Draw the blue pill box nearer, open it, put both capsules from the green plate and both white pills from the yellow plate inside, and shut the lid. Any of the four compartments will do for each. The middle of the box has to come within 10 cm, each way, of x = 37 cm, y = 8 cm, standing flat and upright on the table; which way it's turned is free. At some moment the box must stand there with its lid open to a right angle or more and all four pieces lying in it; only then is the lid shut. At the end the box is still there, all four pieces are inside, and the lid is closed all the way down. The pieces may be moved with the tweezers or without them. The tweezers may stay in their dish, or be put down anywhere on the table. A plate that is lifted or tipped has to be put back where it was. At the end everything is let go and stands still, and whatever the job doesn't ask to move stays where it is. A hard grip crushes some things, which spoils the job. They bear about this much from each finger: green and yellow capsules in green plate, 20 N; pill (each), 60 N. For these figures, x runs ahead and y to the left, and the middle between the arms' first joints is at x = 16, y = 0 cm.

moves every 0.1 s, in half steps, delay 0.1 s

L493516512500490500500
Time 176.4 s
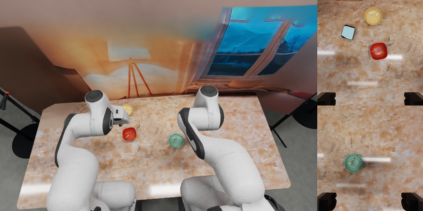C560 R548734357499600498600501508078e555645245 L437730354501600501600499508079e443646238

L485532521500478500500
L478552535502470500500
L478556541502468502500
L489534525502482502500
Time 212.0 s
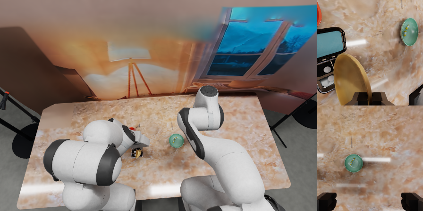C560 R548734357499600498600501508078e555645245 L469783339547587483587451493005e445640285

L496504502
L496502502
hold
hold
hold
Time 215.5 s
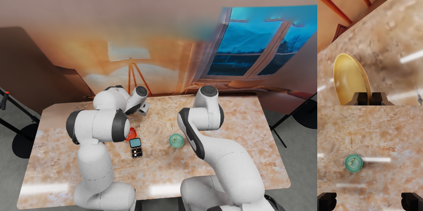C560 R548734357499600498600501508078e555645245 L449786408465593512587537466005e446657321

L496546528
L497542524502502500496
L497544522
L501538512500502496496
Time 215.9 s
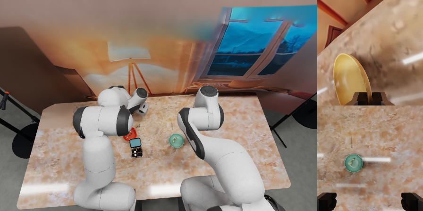C560 R548734357499600498600501508078e555645245 L447796413464592513586538466005e447664329

L504526508500500494496
L504524506498500492496
L504522504498500492496
L506512504
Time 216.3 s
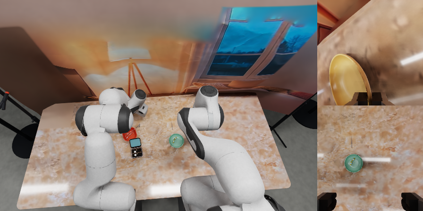C560 R548734357499600498600501508078e555645245 L447802414467594513587535465005e446669333

L506510500498500496496
L506512500496500494496
L504516500496500492496
L504516500498500492496
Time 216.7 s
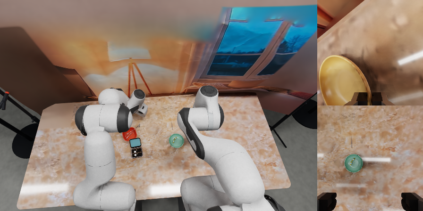C560 R548734357499600498600501508078e555645245 L447804415470595512588532465005e445670334

L504514498498500494495
L506514498498500494495
L504508500
L504506500
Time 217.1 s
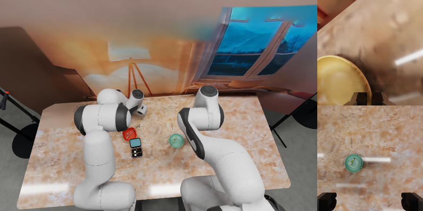C560 R548734357499600498600501508078e555645245 L447806415474596511589529464007e444671335

L504504498
L506504498
L506504498
L506504498
L504504498
L504504498
R494528504500494504460 L504504498500500498514
R489556509500488508460 L504504498500500498512
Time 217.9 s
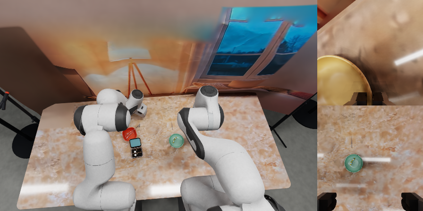C560 R548734357499600498600501509070e556645246 L447806415474596511589528464007e443671335

R485578513499486510460 L506494498500500500511
R487574515499486510480 L506480500
R487560511499488510500 L506472498
R487562511499488510500 L506468494
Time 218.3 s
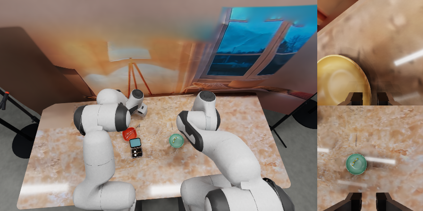C560 R546749359493600497598508519018e557642257 L448805415474596511589528464016e443671335

R485566511499486510500 L504460494
R485572513499486510500 L504452496
R491542510500492506500 L502470496
R491540510500492506500 L497470488498498498500
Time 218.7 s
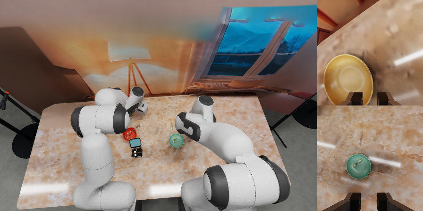C560 R543762361487599495595514528018e557640271 L449798414474596511589528464016e443666331

R487550509500488508500 L493460482
R487576511497488510500 L489438477498496498500
R493548512500492506500 L495460484
R491536512500492508500 L491470475498496498500
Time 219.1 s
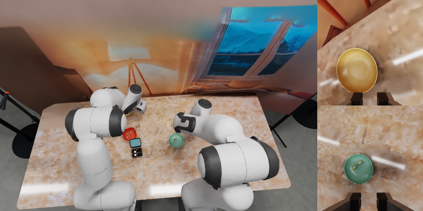C560 R541774363483598493592519535018e554640286 L447789411475596510590527466016e442660325

R487546509499490510500 L480464463498494496500
R487574509496488508500 L471442454498492494500
R489570513498490504500 L471444452498492494500
R489554509500494506500 L475456450498492494500
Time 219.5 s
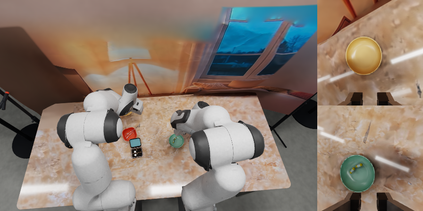C560 R539785364478597489588524542018e549643300 L443781404478597508593524471016e440653316

R494550506500494506500 L473458450498492494500
R496536504 L480466465500494496500
R498528506 L480468467498494496500
R496524502 L480466459498492494500
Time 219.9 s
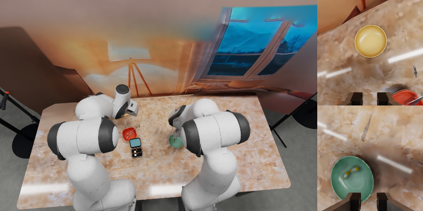C560 R538794365476596488585527544018e544648311 L437774396481598506595520476016e439647305

R498536498 L469452448498492494500
R498528502 L478464463500494496500
R498512504 L484470467498494496500
R500506502 L480466463498492494500
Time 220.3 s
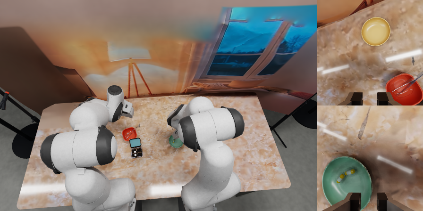C560 R537799365476596487585527544018e543650316 L432767388484599504597517481016e440643295

R500510500 L467450448498492494500
R500510500 L480464463
R500504502 L484472465500494496500
L478468461500490494500
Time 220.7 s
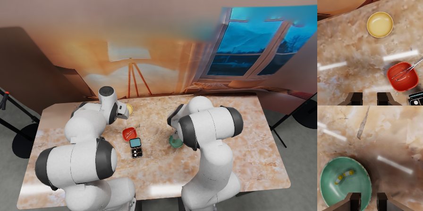C560 R537801365476596488585527544018e542651318 L427759380488599503598513486016e442640282

L467450446500490494500
L480464463498496496500
L484472467498496496500
L476468463498492494500
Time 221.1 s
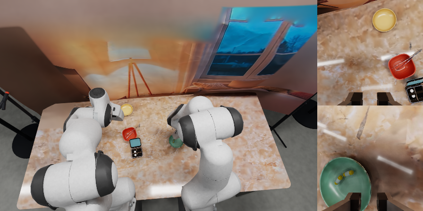C560 R537801365476596488585527544018e542651318 L422752372491600502599509491016e444639270

L467450448500490494500
L482464463500494496500
L486472467500494496500
L478468463500492494500
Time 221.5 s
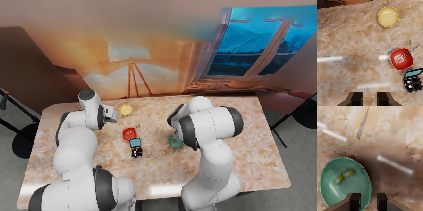C560 R537801365476596488585527544018e542651318 L417745364494600501600506497016e445640259

L469454450500492494500
L480466461500496496500
L488480473500496496500
L487482477500494496500
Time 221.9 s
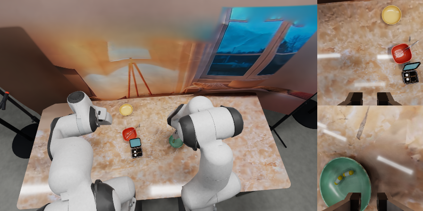C560 R537801365476596488585527544018e542651318 L412738357498600501600502502016e447642250

L486476473500494496500
L491480477
L493488484
L493490488500498498500
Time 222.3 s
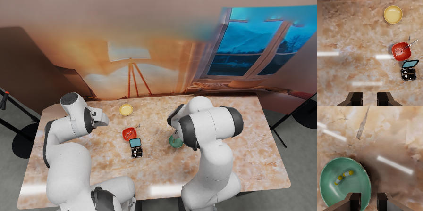C560 R537801365476596488585527544018e542651318 L409734353500600501600500505016e449643246

L493488486
L495488488
L497490488500498498500
L495490488
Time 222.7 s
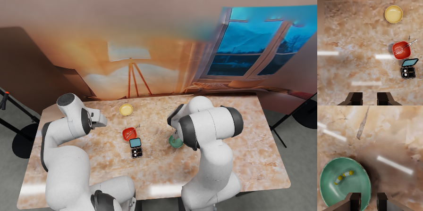C560 R537801365476596488585527544018e542651318 L408732351501600502600499507016e449644243

L496492492
L500496494
L500498498
L500498498
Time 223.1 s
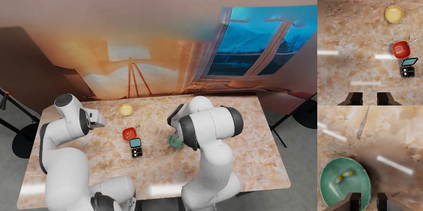C560 R537801365476596488585527544018e542651318 L407731350501600502600499507016e450645242

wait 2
R496512500
R492520500
R494520500
R496516502
R498512500
